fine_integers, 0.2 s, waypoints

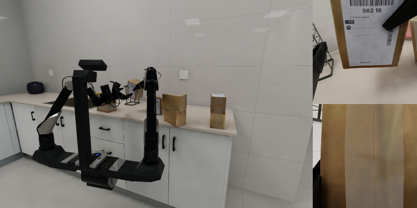R 466 -111 216, 47 76 -45, -88 42 -20, 79. L 390 -45 198, 86 -46 21, -39 -87 -30, 106. Camera -737 -523 371, 95 20 -22, 21 -98 0
46558,-11136,21602,-12179,16828,4907,7860,39035,-4489,19773,17440,-7464,23276,10600

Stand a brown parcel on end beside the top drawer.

46557,-11140,21594,-12179,16833,4906,6202,40563,-3859,18605,17130,-8409,22594,10600
